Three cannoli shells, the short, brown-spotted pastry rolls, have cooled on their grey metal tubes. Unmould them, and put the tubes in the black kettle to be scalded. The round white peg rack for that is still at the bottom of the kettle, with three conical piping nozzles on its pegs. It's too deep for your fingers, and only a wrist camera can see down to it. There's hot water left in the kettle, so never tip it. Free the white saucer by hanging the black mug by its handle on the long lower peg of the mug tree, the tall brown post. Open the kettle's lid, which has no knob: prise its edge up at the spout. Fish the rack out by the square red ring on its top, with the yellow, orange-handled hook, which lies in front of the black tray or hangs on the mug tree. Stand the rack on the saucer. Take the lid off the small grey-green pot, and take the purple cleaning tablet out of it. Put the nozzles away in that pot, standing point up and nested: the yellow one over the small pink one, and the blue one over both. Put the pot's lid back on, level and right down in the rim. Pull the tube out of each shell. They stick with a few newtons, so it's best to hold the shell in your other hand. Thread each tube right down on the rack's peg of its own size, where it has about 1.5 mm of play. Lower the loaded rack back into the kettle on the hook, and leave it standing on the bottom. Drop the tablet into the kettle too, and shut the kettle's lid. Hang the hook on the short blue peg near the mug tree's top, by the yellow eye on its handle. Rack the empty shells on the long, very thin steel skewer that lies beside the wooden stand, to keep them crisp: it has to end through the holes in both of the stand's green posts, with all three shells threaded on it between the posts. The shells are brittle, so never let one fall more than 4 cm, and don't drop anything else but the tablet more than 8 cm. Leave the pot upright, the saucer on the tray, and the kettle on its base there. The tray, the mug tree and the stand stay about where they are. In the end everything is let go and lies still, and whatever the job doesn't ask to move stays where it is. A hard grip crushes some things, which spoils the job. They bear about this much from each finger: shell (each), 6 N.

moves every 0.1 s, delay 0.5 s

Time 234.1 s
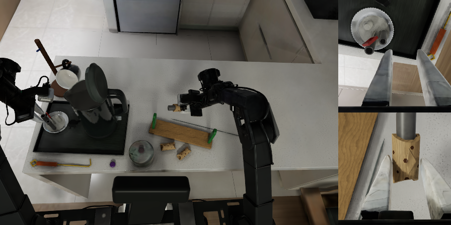C560 R523690367445581520488469594034 L398671337525597498527491404028

R489487479503500506500 L532493481497492491500
R488487478503499506500 L533495481496493491500
R488487477502499506500 L534495482496492490500
R488488477502499505500 L533497483497493490500
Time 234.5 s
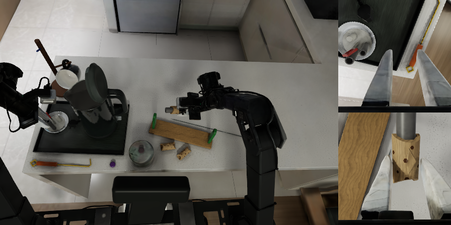C560 R519685361441577523491466593034 L409666330537593498536484408028

R488490477503500505500 L533498483497493490500
R487491476503500506500 L535498483497493490500
R488493476503499506500 L533499484497493491500
R488493477503499506500 L534499485497493491500
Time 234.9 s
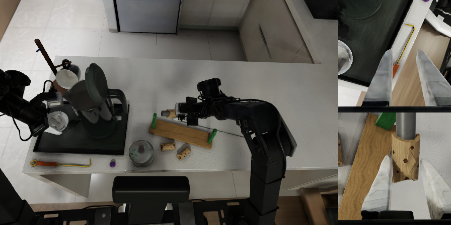C560 R515681353435572525494462592034 L422664324549587499545473415028

R488494476503500506500 L536499486497493490500
R488495476503500506500 L534499486497494491500
R488497476503500506500 L534500487497494491500
R488498475503499506500 L537500489497493490500
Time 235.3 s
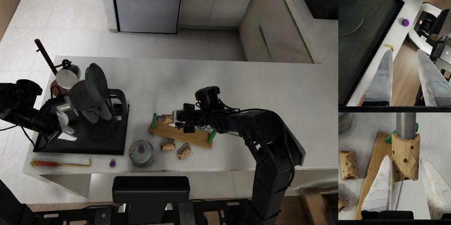C560 R510678345430566528497459591034 L435664319561579502550463422028

R488499475503499505500 L536501489498494490500
R489500476503499505500 L536502491498495491500
R488501476502499506500 L538504494498494491500
R489502476502500505500 L537504496498494491500
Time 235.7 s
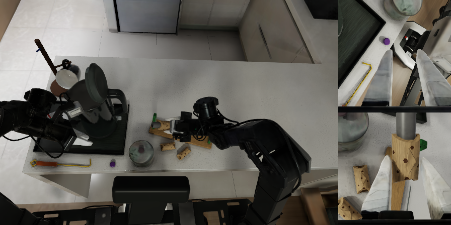C560 R506676337425558531502455589034 L448663315570571506554452431028

R493503483501500503500 L524503495499497495500
R494502486501499503500 L519504497499498496500
R495501489501500503500 L519504499498497496500
R494501488 L519505499499498496500
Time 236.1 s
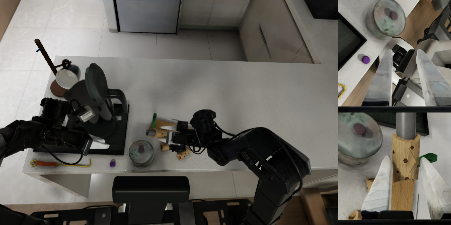C560 R501675328420551532505453588034 L462664314578561512555442440028

R495502489501499502500 L515505498499498497500
R496500491 L512504499499498497500
R498501493 L510503499499499498500
R498500494500500501500 L509503499499499499500
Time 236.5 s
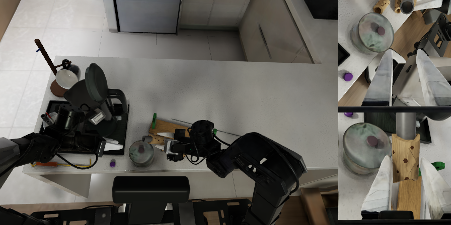C560 R498676323418546534508451587034 L471664314582555516554437444028

R497499495 L508503499498499499500
R498500495501500502500 L508503499499499498500
R498501495 L508503500499499498500
R499502496 L506503499
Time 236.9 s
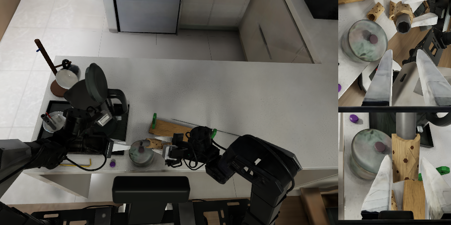C560 R497676320417545533508451587034 L476665314583552518553434446028

R499500497 L503502499
hold
hold
hold
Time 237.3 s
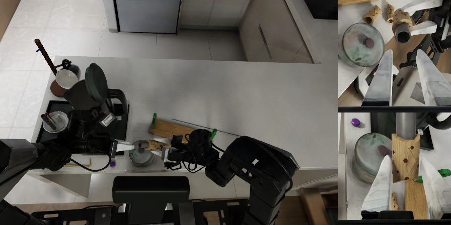C560 R496676318416542534510450586034 L479666314584550519552432448028

L507505502498499499508
L512507504497499499508
L513509503498500499505
L511507503498500499500
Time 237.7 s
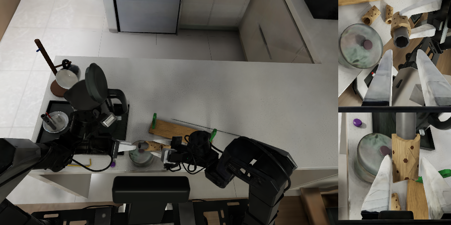C560 R496676318416543534510450586034 L480666314585550519552432448028

L507503503
L506502502
L507501503
L508502502
L508503502
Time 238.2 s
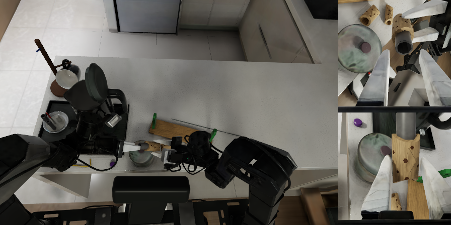C560 R496676318416543534510450586034 L484669315585549518551429452035

L508503502
L506501502
L503499501
L501498502
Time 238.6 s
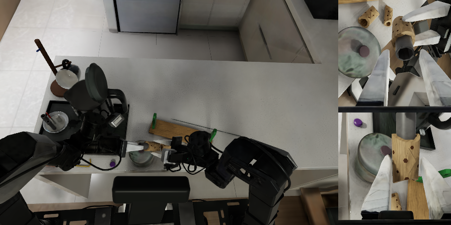C560 R496676318416543534510450586034 L486671315585549518551429452035

L501498502
L501498501
L501498501
hold
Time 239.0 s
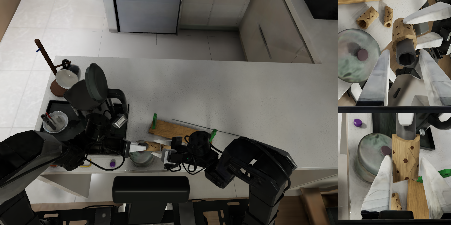C560 R496676318416543534510450586034 L488672316585550518551429452035

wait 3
L500500500500500500478
L500500500500500500478
L500500500500500500487
L500500500500500500491
L500500500500500500491
L500500500500500500491
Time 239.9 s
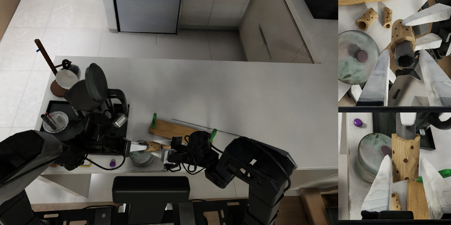C560 R496676318416543534510450586034 L488671316585549518551429452026

L495498499
L490495499
L481490497
R501501501 L473486496
R502502501 L467482495
R502501501 L465480495
L477485498
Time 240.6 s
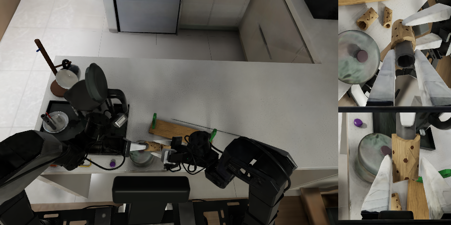C560 R495676317416542534509450586034 L487671316585549518551429452022

L475490500501499503490
L469492500502501507490
L465490502501500508490
R510504500499500498500 L465489505501501509490
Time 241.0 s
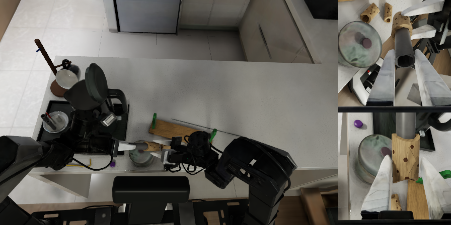C560 R495676318416542534510450586034 L476665313585550517551429452022

R520508501498501495500 L463492506500501511490
R527509502497503493500 L461493507500500511490
R517504501498502495500 L474495506500500507490
R517504501498501496500 L474497509500500508490
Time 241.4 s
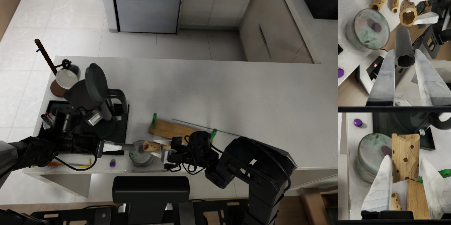C560 R496676318416543534510450586034 L465663312581556516556434450022

R521507501497501494500 L469498511501502511490
R526509502497503493500 L464498514500501512490
R525507503497503494500 L465498517500501512490
R525507504497503494500 L464500519500501513490
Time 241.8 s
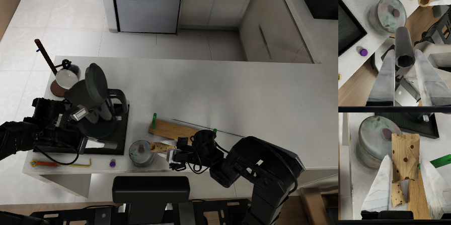C560 R503680318421550534508453588034 L452660313573567515563442448022

R525507504498502494500 L467500519500502512490
R525507503498502493500 L467501519500502512490
R526508504497503493500 L467502521501502513490
R525507504497503494500 L468502521501502512490
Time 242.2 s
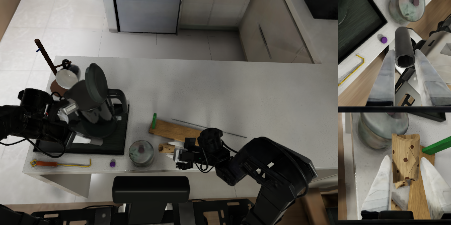C560 R512683318426558534506455589034 L440660317561578512569454444022

R525507505497503494500 L470504522501502512490
R526508504497503493500 L469506523501502512490
R526508504498503493500 L471506523500502512490
R525509504497503493500 L472508525500502512490
